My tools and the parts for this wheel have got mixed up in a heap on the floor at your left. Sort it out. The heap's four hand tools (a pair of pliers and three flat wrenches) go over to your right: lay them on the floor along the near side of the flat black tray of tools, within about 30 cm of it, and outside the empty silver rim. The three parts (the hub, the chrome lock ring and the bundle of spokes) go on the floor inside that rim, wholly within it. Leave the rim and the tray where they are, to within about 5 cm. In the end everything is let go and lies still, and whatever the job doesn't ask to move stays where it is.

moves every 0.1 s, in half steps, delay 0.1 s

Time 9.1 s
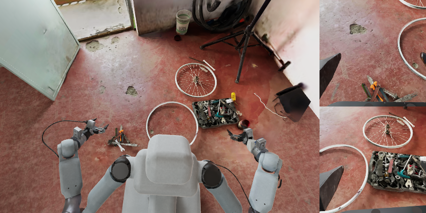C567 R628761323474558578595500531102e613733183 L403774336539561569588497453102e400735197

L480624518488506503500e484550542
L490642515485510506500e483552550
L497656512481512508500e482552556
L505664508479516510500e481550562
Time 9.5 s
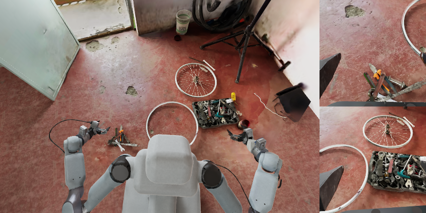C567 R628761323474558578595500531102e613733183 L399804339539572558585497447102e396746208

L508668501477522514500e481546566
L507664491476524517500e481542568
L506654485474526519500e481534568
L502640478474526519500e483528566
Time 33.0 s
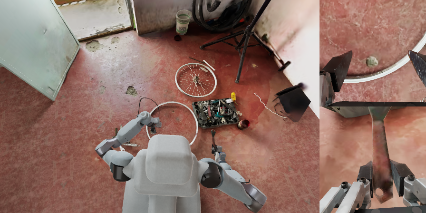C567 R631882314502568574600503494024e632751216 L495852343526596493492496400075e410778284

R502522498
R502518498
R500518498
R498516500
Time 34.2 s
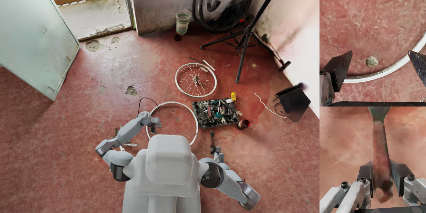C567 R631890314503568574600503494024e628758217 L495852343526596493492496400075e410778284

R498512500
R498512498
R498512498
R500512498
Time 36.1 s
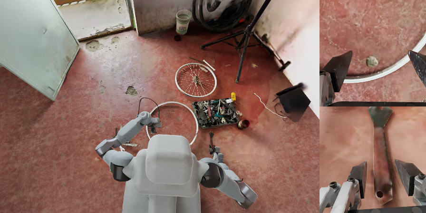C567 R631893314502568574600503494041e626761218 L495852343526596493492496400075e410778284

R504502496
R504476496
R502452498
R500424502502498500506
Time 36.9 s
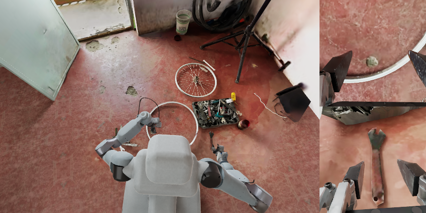C567 R633869314503568573600503493051e638739217 L495852343526596493492496400075e410778284

R486408500500498502507
R488446499500498502505
R490482499
R496500496
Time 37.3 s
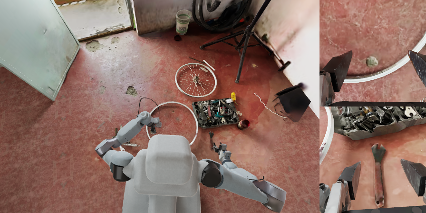C567 R631858314502568574600503494058e644726221 L495852343526596493492496400075e410778284

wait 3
Le498498500
Le496498496
L500502498500498496500e491496493
L500504496499496492500e485494488
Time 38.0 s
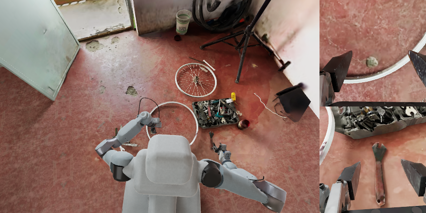C567 R631858313502568573600503494058e644726221 L495852342526596494492496400075e410778284

L497506494499494490500e480492484
L499504494499494488500e478490482
L499504494499492488500e476488480
L497504494499488486500e472486479
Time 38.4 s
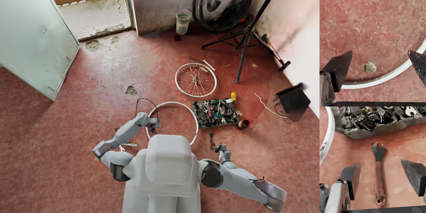C567 R631858314502568573600503494058e644726221 L496853342535593494497495400075e405776281

L498502496498486484500e469482475
L492500499498482484500e467480473
L490498503498480482500e467478471
L487498505498476482500e465476472
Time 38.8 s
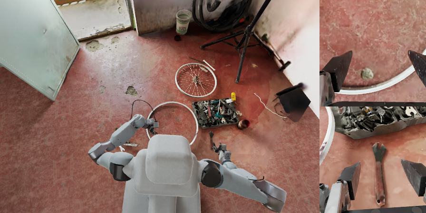C567 R631858314502568573600503494058e644726221 L497853341546589498507494400075e400773277

L479496512498472484500e465472472
L471496515498470484500e465470472
L466494522499466486500e465468472
L454498523497464488500e465466474
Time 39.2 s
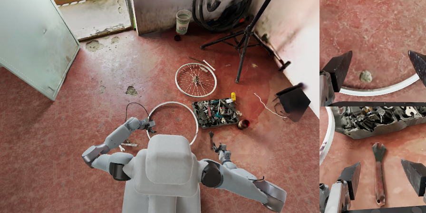C567 R631858314502568573600503494058e644726221 L493852345557581510530490405075e393766271

L446496526497462488500e467464473
L433500529495458492500e467460475
L425504528493456495500e469460477
L416506527494454497500e470458479
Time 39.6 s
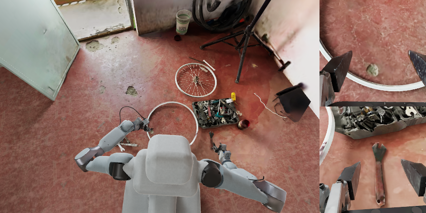C567 R631858314502568573600503494058e644726221 L483852351558578523553485417075e387760266

L404512522492452501500e472456481
L397516517490454503500e474456483
L392516510488454505500e476456484
L386518502489454507500e476456486
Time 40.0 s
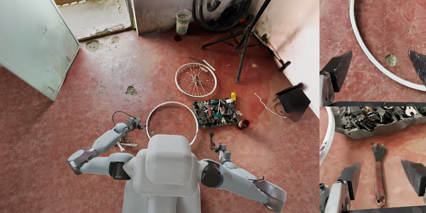C567 R631858314502568573600503494058e644726221 L464854355548580537579480441075e381751262

L385518494487456509500e479456488
L386520484485458512500e481458490
L389518478487460511500e483460492
L394516469485462512500e485462494
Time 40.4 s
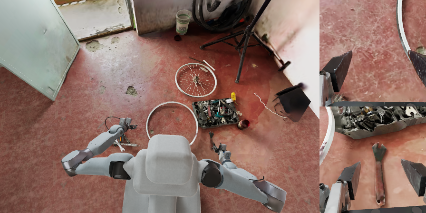C567 R631858314502568573600503494058e644726221 L438858354526587541595482476075e377742260

L400516464485466514500e487464495
L410510465487470511500e490466497
L421508460487472511500e490470497
L429506461487476511500e492474499
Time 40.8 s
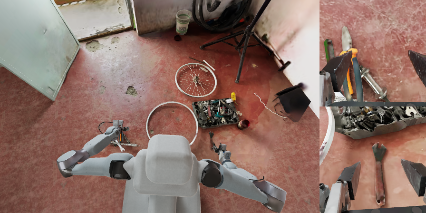C567 R631858314502568573600503494058e644726221 L419861346509593536600490501075e375736259

L446504466489482507500e494478501
L455502473491486507500e496482500
L466500480495488507500e496488500
L481500488496494502500e498492500
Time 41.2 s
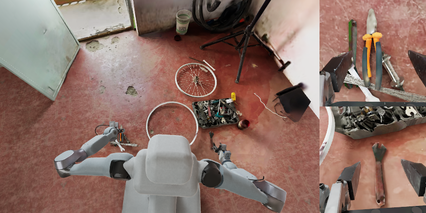C567 R631858314502568573600503494058e644726221 L410862341501595531599495512075e374732259

L493500495e498496500
L496498500
hold
hold
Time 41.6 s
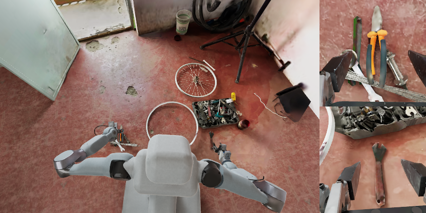C567 R631858314502568573600503494058e644726221 L409862340500596529599496513075e374732259

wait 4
L502512500497500494500
L502524500493500487500
L496530502492500483500
L492528505492500485500
L492530503492500485500
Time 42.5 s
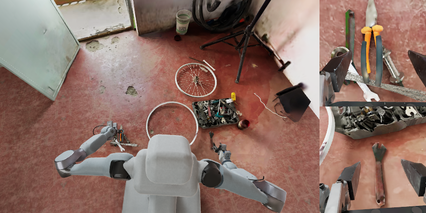C567 R631858314502568573600503494058e644726221 L410867339511597523598485513075e374734260

L496530504492500483500
L490532503492500485500
L490530503492498485500e506518521
L492530501493498487496e507514525
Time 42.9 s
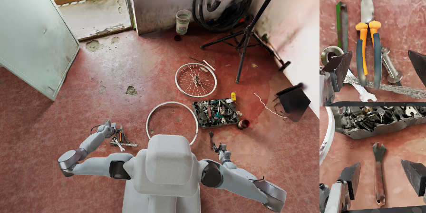C567 R631858314502568573600503494058e644726221 L411872339524595518595473514075e376739261

L492530503493500489500
L496532502495500490500
L494530503495498490500
L494526501495498490500e507512523
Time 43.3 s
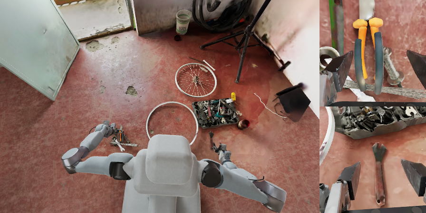C567 R631858314502568573600503494058e644726221 L410877339531594514593467515072e377743264

L494520505497498494500e505504526
L492518503
L498518504
L502518502500500498500
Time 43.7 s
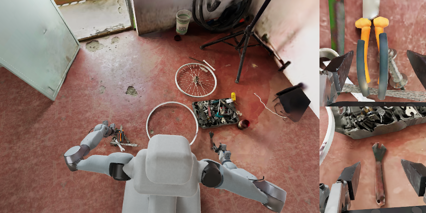C567 R631858314502568573600503494058e644726221 L410881339535593512592464516072e378745268

L500516504e504500520
L498514502e502496522
L496512500
L498510502
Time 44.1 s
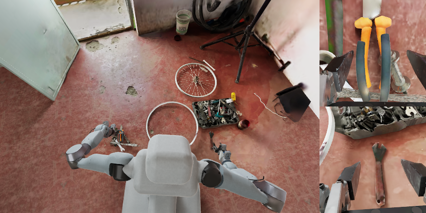C567 R631858314502568573600503494058e644726221 L410884339536593512591463516072e379746270

L500510504
L502510504
L500508502e502494520
L500508502e500492522
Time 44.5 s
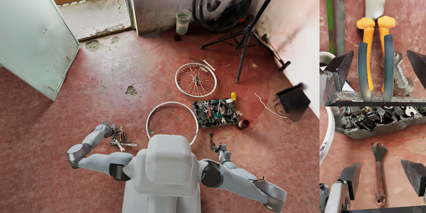C567 R631858314502568573600503494058e644726221 L410886339536593512591463517072e380747271

L496508502
L496508502
L502510504
L502510504
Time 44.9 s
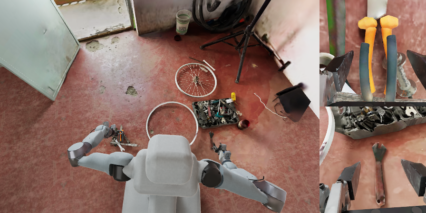C567 R631858314502568573600503494058e644726221 L410888339536593512591463517072e380746274

L500510504e504500518
L500510504e504498520
L498508502
L500504502
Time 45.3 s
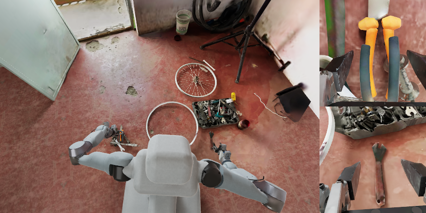C567 R631858314502568573600503494058e644726221 L410889339536593512591463516072e381746276

hold
L502500504
L502500504
L502500504
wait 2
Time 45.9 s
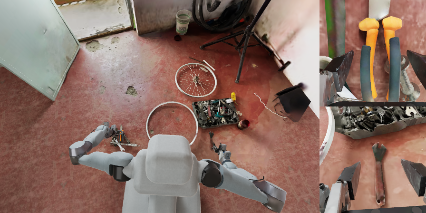C567 R631858314502568573600503494058e644726221 L410890339535593512591463516072e381746276

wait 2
L500500500500500498460
L500500500500500498460
L496502498498500500460
L500500500498500500460
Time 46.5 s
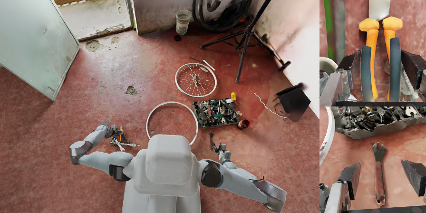C567 R631858314502568573600503494058e644726221 L410890339536592512591462516052e381746276

L500500500500500500460
L500500500500500500460
hold
hold
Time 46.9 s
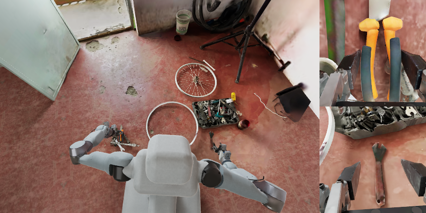C567 R631858314502568573600503494058e644726221 L410890339536593512591462516052e380745276

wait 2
L500468498
L502438498
L517408504502512500490
L541396506502522498490
L562394512502528498490
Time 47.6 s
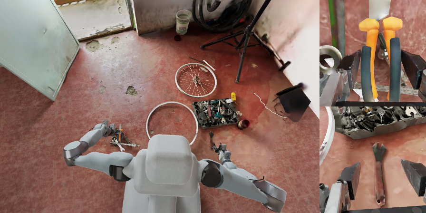C567 R631858314502568573600503494058e644726221 L411877338536593509592463512052e377738273

L564400511502532498490
L543440509504520498490
L517476508504506498490e496484504
hold
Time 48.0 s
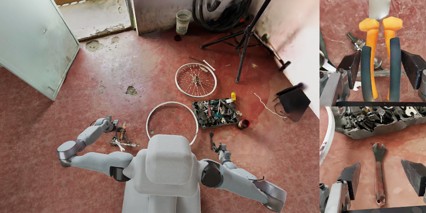C567 R631858314502568573600503494058e644726221 L419862339538592504593462497052e374730272

hold
L498498504
L498498504
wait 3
L508502503502502500490e500502504
L533508507504512500490e505512513
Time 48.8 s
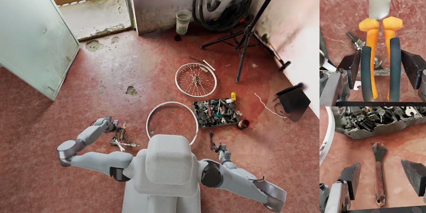C567 R631858314502568573600503494058e644726221 L419862339538592504593462497052e375730273

L572518510508526497490e513526527
L616522516512538495490e521538544
L643520519515548494490e526540558
L663514521519560494490e536540571
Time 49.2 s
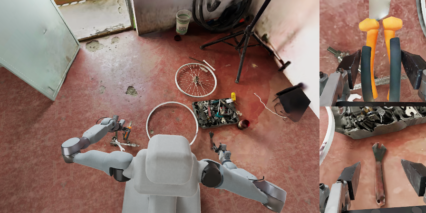C567 R631858314502568573600503494058e644726221 L437867342540592502588463470052e378735282

L675506519523568493490e543536582
L680496513528574495490e550526589
L674488506528578497490e554514595
L663482497528580497490e561504596
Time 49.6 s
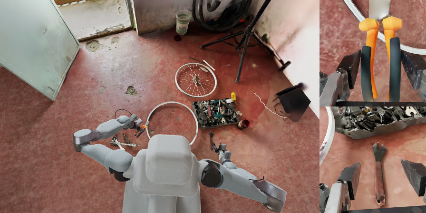C567 R631858314502568573600503494058e644726221 L466868345542591498564469430052e386741296

L640478491530580499490e560492592
L613478484526574501490e559482582
L587482483523566504490e556478572
L563486485521556504490e549476559
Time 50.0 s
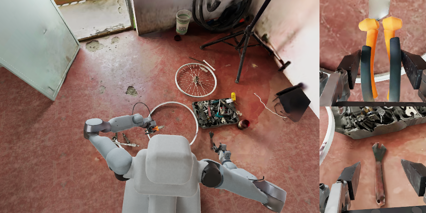C567 R631858314502568573600503494058e644726221 L491865344540592494517486402052e398740313

L541490488517542504490e537478542
L523494489508526503490e523486526
L512496495504510502490e509494511
L504498500
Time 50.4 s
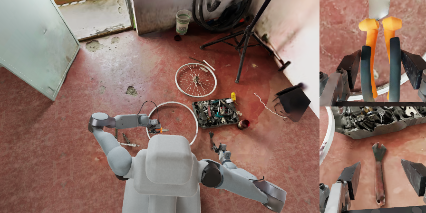C567 R631858314502568573600503494058e644726221 L498863342536593493492496400052e404736321

hold
hold
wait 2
R492502503500498500500e500502500
R467504512500492504500e498510498
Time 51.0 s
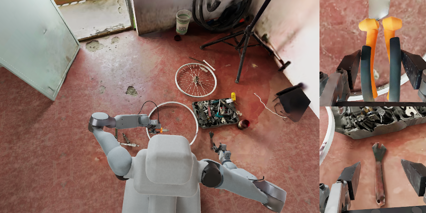C567 R631858314502568574600503495058e644726221 L498863342535593494491496400052e405736321

R432506525501482508500e494522497
R397506537501472512500e492534497
R368502546501464514500e488546501
R345498551504456516500e487556505
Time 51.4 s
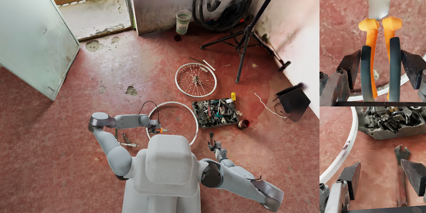C567 R615859319486568572599509511058e643731221 L498863342535593494491497400052e405736321

R324494551504450516500e483566514
R314490546503446514500e480572524
R308480545503442512500e480576536
R309474539503438508500e477578549
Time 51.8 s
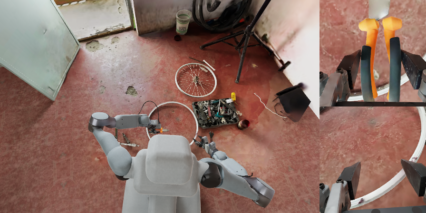C567 R575858327450564558583519552058e639746226 L498863342535593494491497400052e405736321

R321468533504438504500e477576563
R336466528504438500500e476572575
R358464523503438494500e475564587
R380462527505442487500e474554595
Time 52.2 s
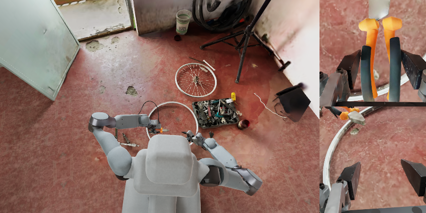C567 R546854331431564534556518581058e635758238 L498863342535593494491497400052e405736321

R404462526504448483500e474542599
R424462526504454481500e474532599
R445462530506460479500e476520597
R459464531506466479500e478510591
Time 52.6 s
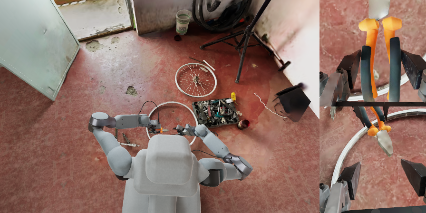C567 R529847336434574508523510597058e629766258 L498863342535593494491497400052e405736321

R471466529506472481500e480504581
R481470526504480483500e483500566
R486478522503486488500e487498550
R491486513501492492500e491498531
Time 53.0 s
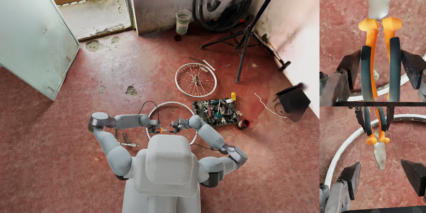C567 R525841341442582501508505600058e626767271 L498863342535593494491497400052e405736321

R496494504e497500512
hold
R496500498
R496500498
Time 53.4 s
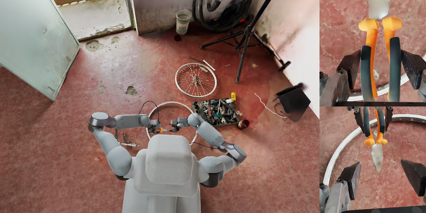C567 R525840342444583500507505600058e625767274 L498863342535593494491497400052e405736321

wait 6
R494510501
R488520501
R486528501
R486530500
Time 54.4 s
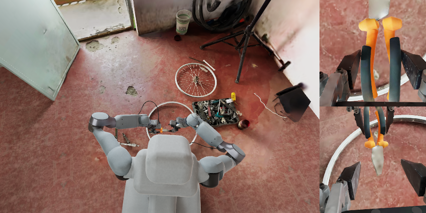C567 R523843342444583500507504600058e624769275 L498863342535593494491497400052e405736321

R486530500
R486528500500498500500
R492522499
R492520501
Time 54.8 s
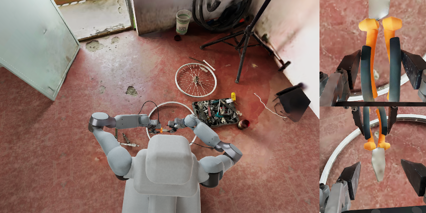C567 R520847342444583500506505600058e621771276 L498863342535593494491497400052e405736321

R490522503
R488524499
R490524499
R492522499
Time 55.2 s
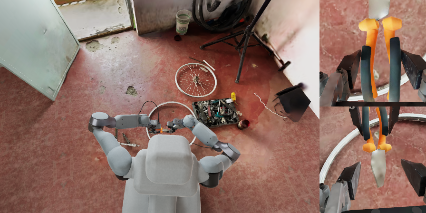C567 R518851342444583500506504600058e619773276 L498863342535593494491497400052e405736321

R492518499
R494518499
R494516501
R496512500
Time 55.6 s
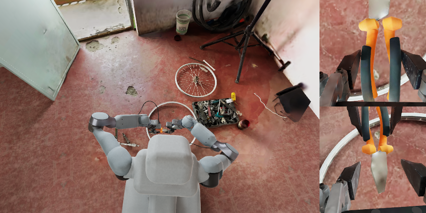C567 R516854342444583500506504600058e617774277 L498863342535593494491497400052e405736321

R496512500
R496512500
R496512498
R496512498
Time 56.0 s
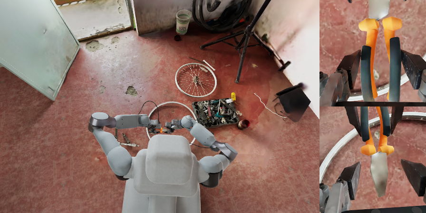C567 R515856342444583500506504600058e616775277 L498863342535593494491497400052e405736321

R496512498
R496512500
R496510500
R496510500500498500500
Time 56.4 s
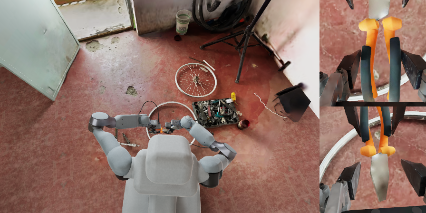C567 R514858342444583500506504600058e615776277 L498863342535593494491497400052e405736321

R496512500
R498510500
R498510500
R496510500
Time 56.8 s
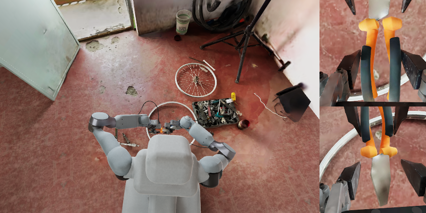C567 R513859342444583499505505600058e614776278 L498863342535593494491497400052e405736321

R498508500500500502460
R500504500500500502460
R502502500500502500460
R502502502500502500471
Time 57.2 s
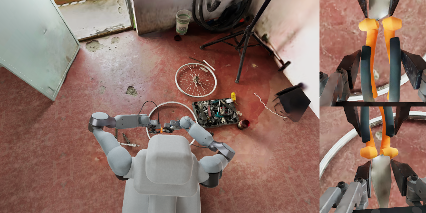C567 R512860342443582499505504600025e613777278 L498863343535593494491497400052e405736321

R502500502500500500476
R502500502500500500476
R502500502500500500476
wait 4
L500500500498500500520
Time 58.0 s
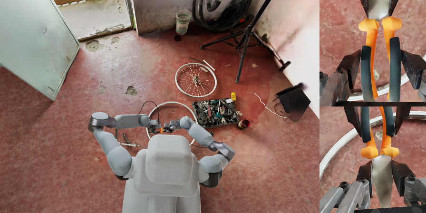C567 R512860342443582499505505600025e613777278 L498863342535593494491497400052e405736321

L500500500498500500520
L500500502500500500518
L498500504502500500506
L496502504
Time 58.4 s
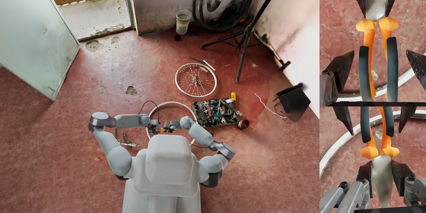C567 R513861342444583499505505600025e613777278 L498863342535593493491496401071e405736322

L496502504
L494502505
L487482505
L478460504
